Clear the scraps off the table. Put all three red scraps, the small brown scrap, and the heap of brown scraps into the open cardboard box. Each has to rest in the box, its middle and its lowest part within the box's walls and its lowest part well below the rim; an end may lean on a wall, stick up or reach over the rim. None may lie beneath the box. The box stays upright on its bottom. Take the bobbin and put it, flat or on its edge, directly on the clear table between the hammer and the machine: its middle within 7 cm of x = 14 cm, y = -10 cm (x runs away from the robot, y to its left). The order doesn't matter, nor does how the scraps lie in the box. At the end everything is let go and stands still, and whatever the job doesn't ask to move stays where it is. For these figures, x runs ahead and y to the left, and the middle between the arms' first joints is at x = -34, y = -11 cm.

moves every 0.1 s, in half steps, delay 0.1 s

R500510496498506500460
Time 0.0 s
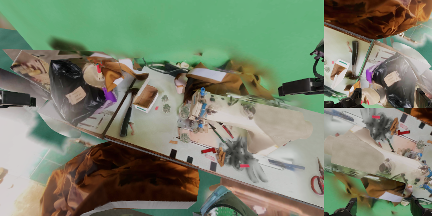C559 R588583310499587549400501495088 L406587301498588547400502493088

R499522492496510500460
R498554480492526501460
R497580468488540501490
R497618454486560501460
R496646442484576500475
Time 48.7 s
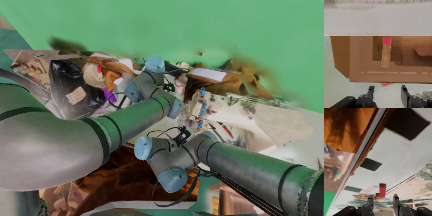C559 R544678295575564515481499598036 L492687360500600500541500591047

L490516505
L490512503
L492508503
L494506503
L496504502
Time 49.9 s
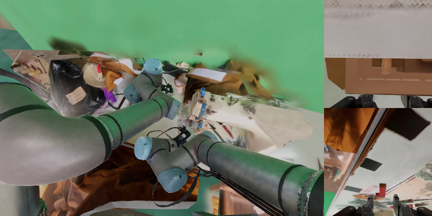C559 R544678295575564515481499598036 L490690360500600500541500591040

hold
L500500500500500500468
L500494498500500500471
L500494498500500500471
L500494498500500500471
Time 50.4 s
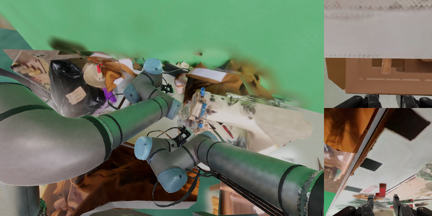C559 R544678295575564515481499598036 L490689360500600500541500591030

L500494498
L500496498
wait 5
L506490499
L510480497
L512464497
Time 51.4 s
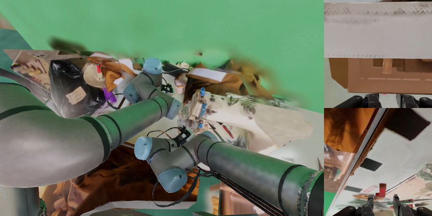C559 R544678295575564515481499598036 L490688360500600499541501591030

L514450497
L512454497
L510460497
L508474499
L504484500
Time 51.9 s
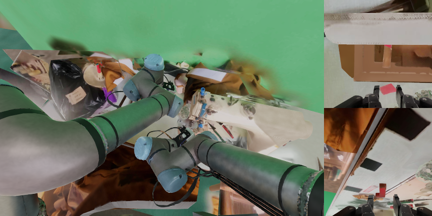C559 R544678295575564515481499598036 L492683359500600499541501591030

L504490502
L502494502
L502496502
hold
hold
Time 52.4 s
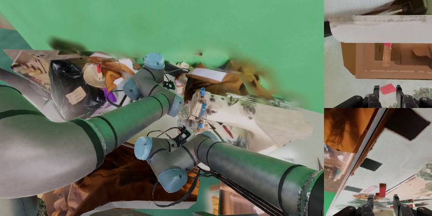C559 R544678295575564515481499598036 L492681359500600500541500591030

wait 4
L500490496
L501478494
L501456492500500504490
L499438490501500510490
L486428499502500522490
L473426509503500532490
L454440521502500544490
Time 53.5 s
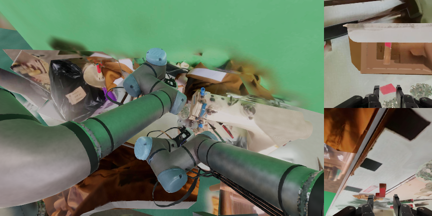C559 R544678295575564515481499598036 L492673359495600500541502591030

L439456532503500552490
L433482537501500552490
L431510537501500550490
L437540534500500538490
L443562530501500526490
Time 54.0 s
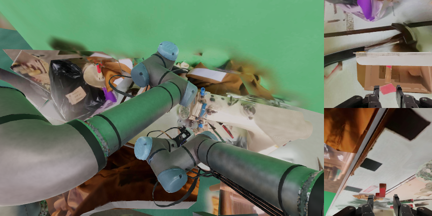C559 R544678295575564515481499598036 L483669363470595501539511591030

L452574523500500516490
L458578518499500510490
L467570513
L473562509
L479548506
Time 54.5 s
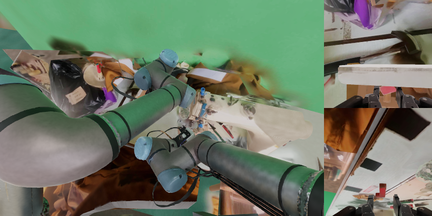C559 R544678295575564515481499598036 L477679367464593501538514591030

L484538504
L486530503
L490522503
L492516501500500500514
L494512501500500500510
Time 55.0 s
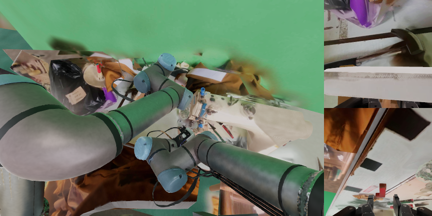C559 R544678295575564515481499598036 L476683367463593501538514591030

L494510501500500500510
L496508498500500500510
L496508498500500500508
L496506498
L496504498
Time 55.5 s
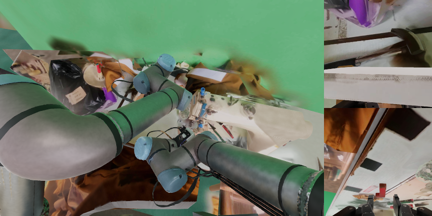C559 R544678295575564515481499598036 L475684367463593502538513591040

hold
hold
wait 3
L506486499
L512474497
L523442492
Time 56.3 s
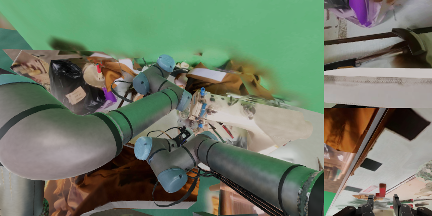C559 R544678295575564515481499598036 L475684367463593501538514591040

L537410488
L543396472
L546392457502500496500
L535392428503502492500
L522390403505504487500
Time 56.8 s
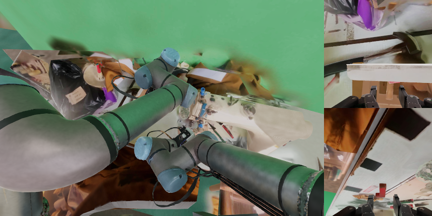C559 R544678295575564515481499598036 L480671363464593502538513591040

L494392382504506483500
L469392370506508481500
L431394368508508477500
L396394370508508477500
L363396375510504475500
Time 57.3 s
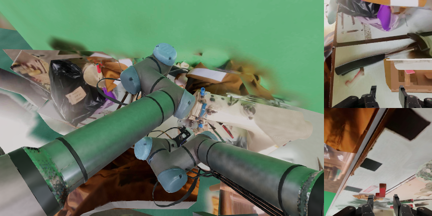C559 R544678295575564515481499598036 L476655345472596505542507590040

L337400382509502473500
L322404387511500473500
L312408392511498473500
L313412400511498473500
L314416404512498475500
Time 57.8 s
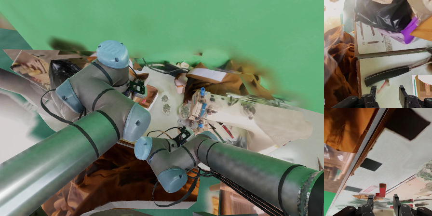C559 R544678295575564515481499598036 L450640329486598510543497590040

L333424416512498477500
L350432425510500481500
L381444440508500483500
L405456453507500487500
L432468465505500491500
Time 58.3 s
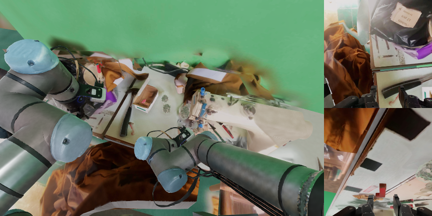C559 R544678295575564515481499598036 L426629317497599516542487590040

L451476475503500494500
L468484483
L479488488
L487492493
L493496495
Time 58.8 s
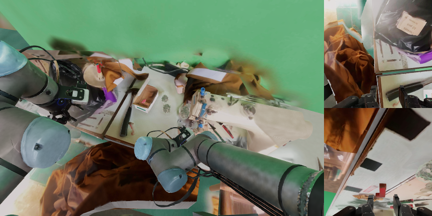C559 R544678295575564515481499598036 L421627315498599517541485590040

L498498496
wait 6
R506504501
R510508503
R525522508
R539534510498502500500
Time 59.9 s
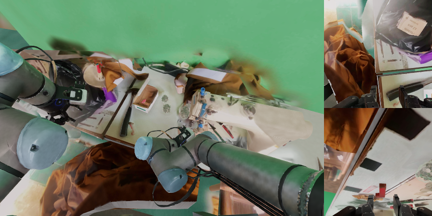C559 R544679296575565515481499598036 L420627314499599517541485590040

R545542512
R549544511
R543538510
R539532506
R529526505
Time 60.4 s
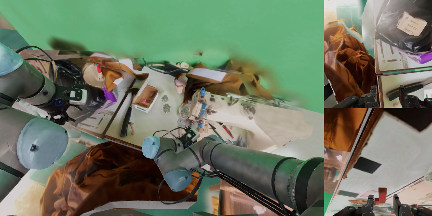C559 R551685298575565514482500598036 L420627314499599517541485590040

R522520504
R516514502
R512510501
R508508501500502498464
R506504499500502498464
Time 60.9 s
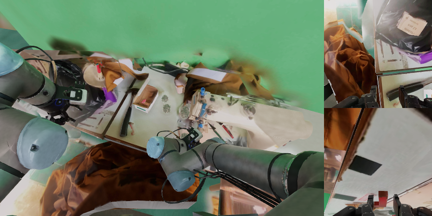C559 R553687298575565514482500598036 L420627314499599517541485590040

R504504500500502498464
hold
R502502500500500500478
R500500500500500500482
R500500500500500500483
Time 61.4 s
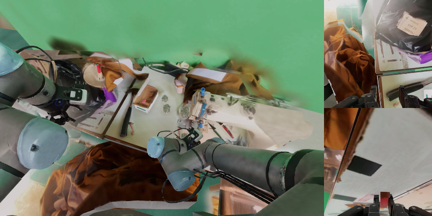C559 R554687298575564514482500598017 L420627314499599517541485590040

R500500500500500500483
R492490497
R483480496
R464458498494496503490
R446438499488492505490
R425422510469476513490
R407410519454464519490
R395410537434444527490
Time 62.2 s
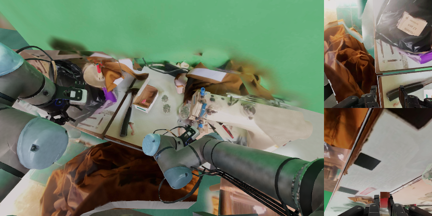C559 R547680298573567512477507597017 L420627314499599517541485590040

R388414549421430534490
R386424564414416541490
R387434574412406547490
R386442582415398551490
R384448588419394554490
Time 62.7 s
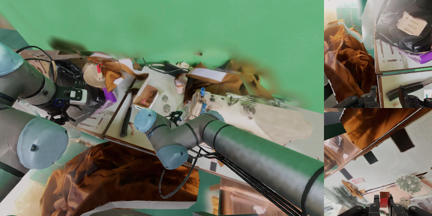C559 R530669307554584505438536570017 L420627314499599517541485590040

R385452592427390556490
R385456596433386557490
R391462599442384562490
R398464605448382565490
R408468610455380571490
